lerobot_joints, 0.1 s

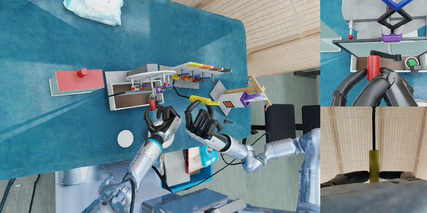R joints 72 -82 13 -113 -75 63 -136, 378 79 378, 99 9 -6, -9 100 1, 15, tips -5 100 107, -24 113 138, -25 80 84, -39 82 69, -57 80 61. L joints -50 -70 3 -115 77 56 109, 375 108 173, 56 16 -82, 12 -99 -11, 19, tips 24 95 111, 55 111 138, 46 80 85, 53 84 62, 67 80 48. Camera 347 493 797, 4 -56 -83, -4 -83 55
{"right_j1.pos": 71.8, "right_j2.pos": -82.0, "right_j3.pos": 13.0, "right_j4.pos": -113.5, "right_j5.pos": -74.5, "right_j6.pos": 63.2, "right_j7.pos": -136.4, "right_grip.pos": 14, "right_thumb_x.pos": -5.2, "right_thumb_y.pos": 100.0, "right_thumb_z.pos": 107.2, "right_index_x.pos": -24.2, "right_index_y.pos": 113.0, "right_index_z.pos": 138.1, "right_middle_x.pos": -24.7, "right_middle_y.pos": 80.4, "right_middle_z.pos": 83.7, "right_ring_x.pos": -39.1, "right_ring_y.pos": 81.8, "right_ring_z.pos": 69.0, "right_little_x.pos": -56.6, "right_little_y.pos": 79.6, "right_little_z.pos": 61.5, "left_j1.pos": -50.5, "left_j2.pos": -70.1, "left_j3.pos": 3.0, "left_j4.pos": -114.8, "left_j5.pos": 76.8, "left_j6.pos": 55.8, "left_j7.pos": 109.4, "left_grip.pos": 18, "left_thumb_x.pos": 24.3, "left_thumb_y.pos": 94.7, "left_thumb_z.pos": 110.7, "left_index_x.pos": 55.0, "left_index_y.pos": 110.8, "left_index_z.pos": 137.5, "left_middle_x.pos": 46.2, "left_middle_y.pos": 79.9, "left_middle_z.pos": 84.7, "left_ring_x.pos": 53.2, "left_ring_y.pos": 84.3, "left_ring_z.pos": 62.1, "left_little_x.pos": 66.8, "left_little_y.pos": 80.4, "left_little_z.pos": 48.4}

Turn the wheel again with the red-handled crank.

{"right_j1.pos": 73.0, "right_j2.pos": -81.2, "right_j3.pos": 13.7, "right_j4.pos": -109.6, "right_j5.pos": -75.5, "right_j6.pos": 61.7, "right_j7.pos": -132.1, "right_grip.pos": 0, "right_thumb_x.pos": -5.3, "right_thumb_y.pos": 99.8, "right_thumb_z.pos": 107.8, "right_index_x.pos": -24.1, "right_index_y.pos": 112.2, "right_index_z.pos": 137.7, "right_middle_x.pos": -24.7, "right_middle_y.pos": 80.4, "right_middle_z.pos": 83.7, "right_ring_x.pos": -39.1, "right_ring_y.pos": 81.8, "right_ring_z.pos": 69.0, "right_little_x.pos": -56.6, "right_little_y.pos": 79.6, "right_little_z.pos": 61.5, "left_j1.pos": -50.5, "left_j2.pos": -70.1, "left_j3.pos": 3.0, "left_j4.pos": -114.8, "left_j5.pos": 76.8, "left_j6.pos": 55.8, "left_j7.pos": 109.4, "left_grip.pos": 0, "left_thumb_x.pos": 24.4, "left_thumb_y.pos": 94.7, "left_thumb_z.pos": 110.9, "left_index_x.pos": 55.0, "left_index_y.pos": 110.7, "left_index_z.pos": 137.5, "left_middle_x.pos": 46.2, "left_middle_y.pos": 79.9, "left_middle_z.pos": 84.7, "left_ring_x.pos": 53.2, "left_ring_y.pos": 84.3, "left_ring_z.pos": 62.1, "left_little_x.pos": 66.8, "left_little_y.pos": 80.4, "left_little_z.pos": 48.4}
